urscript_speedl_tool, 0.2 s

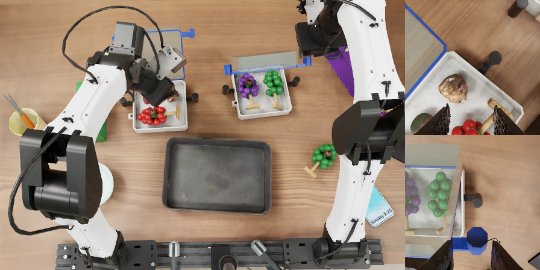R 250 728 436, -4 100 7, 99 3 13, 28. L -94 788 372, 42 88 23, 66 -12 -74, 38. Camera 902, -1 95 30, 100 1 0

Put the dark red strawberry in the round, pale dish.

speedl(in_tool([-0.037, -0.016, -0.091, 0.01, 0.32, -0.01]), a=5) # right
rq_move(182) # right
speedl(in_tool([-0.029, -0.019, 0.003, 0.21, -0.10, -0.63]), a=5) # left
rq_move(154) # left
